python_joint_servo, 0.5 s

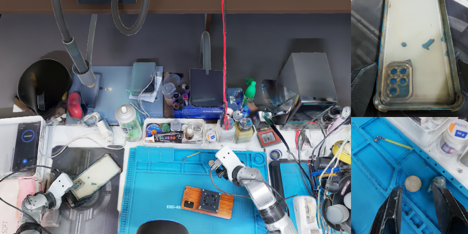R joints -33 -60 11 -17 51 60 26, 326 -146 43, 53 51 -68, 70 -71 1, 30. L joints -47 103 -91 20 -83 -30 -57, 249 303 16, 52 -59 -61, -75 -66 1, 81. Camera -8 -34 1043, 45 3 -89, 2 -100 -2
right.servo_j([-0.576, -1.049, 0.189, -0.305, 0.890, 1.048, 0.446])
right.gripper.move(0.030)
left.servo_j([-0.817, 1.800, -1.596, 0.343, -1.446, -0.518, -1.001])
left.gripper.move(0.081)

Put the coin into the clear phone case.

right.servo_j([-0.574, -1.013, 0.223, -0.286, 0.858, 1.017, 0.431])
right.gripper.move(0.029)
left.gripper.move(0.041)
